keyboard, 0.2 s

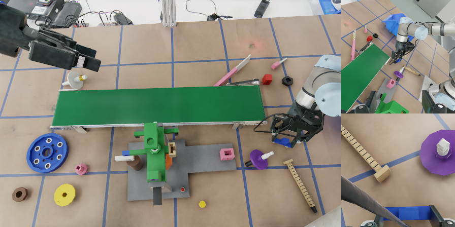R 367 783 227, -18 87 -46, -93 0 37, 62. L -160 330 261, 80 60 3, 40 -51 -76, 64. Camera 807, -4 91 41, 100 5 0

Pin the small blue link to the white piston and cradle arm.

R> a2 r14 s1 x40 L> d8 f6 q1 x28
